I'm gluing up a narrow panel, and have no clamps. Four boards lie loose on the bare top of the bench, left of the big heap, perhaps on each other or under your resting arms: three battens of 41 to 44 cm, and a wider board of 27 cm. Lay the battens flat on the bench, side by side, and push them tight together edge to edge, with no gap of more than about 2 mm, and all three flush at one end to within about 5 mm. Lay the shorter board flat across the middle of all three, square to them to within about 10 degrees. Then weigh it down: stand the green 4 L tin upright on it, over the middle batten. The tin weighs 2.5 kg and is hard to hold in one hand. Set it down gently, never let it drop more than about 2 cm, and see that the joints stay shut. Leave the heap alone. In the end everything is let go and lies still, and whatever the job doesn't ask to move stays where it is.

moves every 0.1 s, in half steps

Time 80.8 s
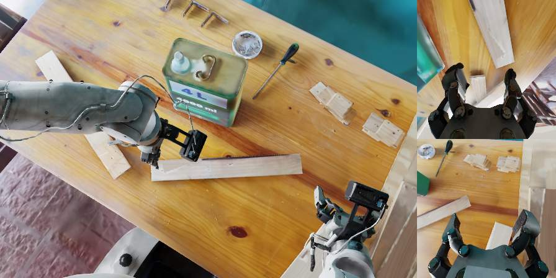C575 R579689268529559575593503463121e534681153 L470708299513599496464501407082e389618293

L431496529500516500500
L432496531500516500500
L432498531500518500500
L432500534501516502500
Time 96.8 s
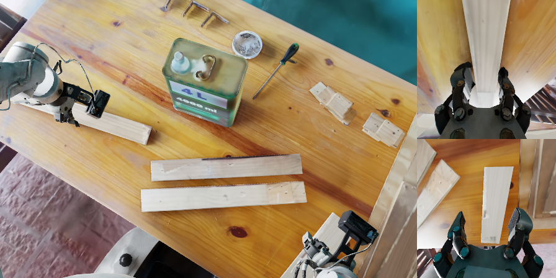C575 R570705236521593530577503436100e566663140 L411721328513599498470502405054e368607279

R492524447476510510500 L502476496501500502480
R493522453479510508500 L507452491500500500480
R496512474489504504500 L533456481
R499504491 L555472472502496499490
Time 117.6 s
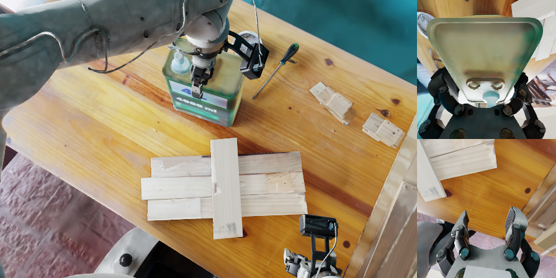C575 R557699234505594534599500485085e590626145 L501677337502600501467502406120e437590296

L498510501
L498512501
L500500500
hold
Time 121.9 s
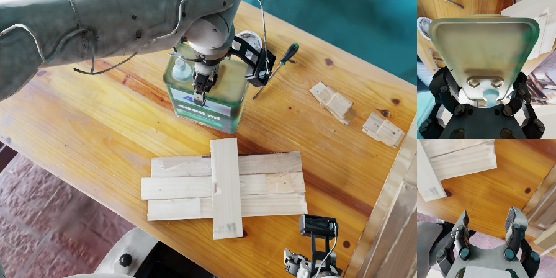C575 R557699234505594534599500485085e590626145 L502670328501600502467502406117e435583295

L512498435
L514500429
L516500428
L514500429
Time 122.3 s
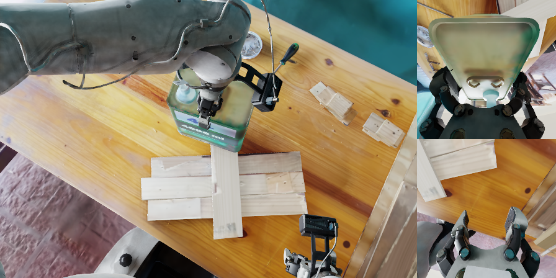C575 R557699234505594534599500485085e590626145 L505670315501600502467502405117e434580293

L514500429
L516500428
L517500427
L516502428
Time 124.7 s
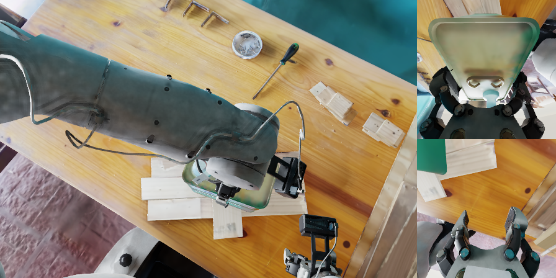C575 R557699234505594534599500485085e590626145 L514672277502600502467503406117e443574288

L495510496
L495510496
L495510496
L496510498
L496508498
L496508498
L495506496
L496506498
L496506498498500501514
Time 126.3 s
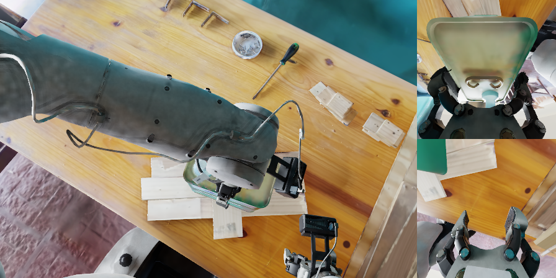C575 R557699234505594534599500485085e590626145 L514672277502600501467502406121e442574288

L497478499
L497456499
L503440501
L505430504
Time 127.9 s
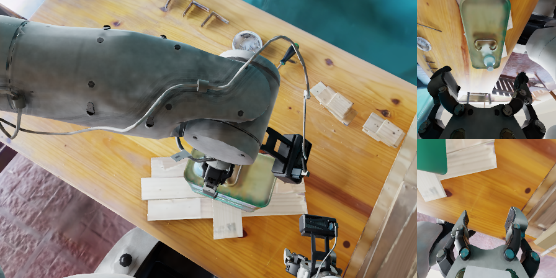C575 R557699234505594534599500485085e590626145 L508645280501600501466501406121e431562283

hold
hold
hold
hold
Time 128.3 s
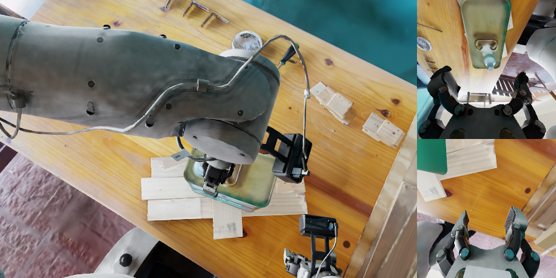C575 R557699234505594534599500485085e590626145 L508645280502600501466502406121e431562283

hold
hold
hold
hold
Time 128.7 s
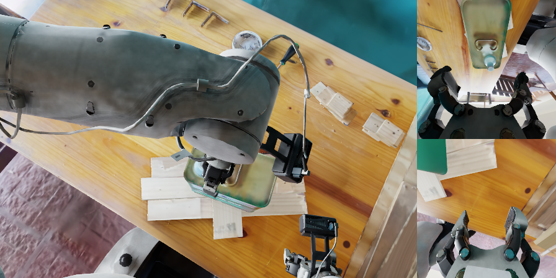C575 R557699234505594534599500485085e590626145 L508645280502600501466502406121e431562283

done
